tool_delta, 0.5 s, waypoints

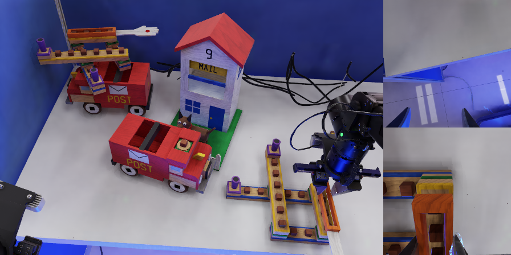R 311 621 393, -1 100 0, 100 1 -7, 26. L -274 550 239, 0 82 58, 95 17 -24, 44. Camera 701, 2 73 68, 100 -3 0

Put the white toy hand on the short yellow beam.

R500499511500500500474 L500500500500500500501
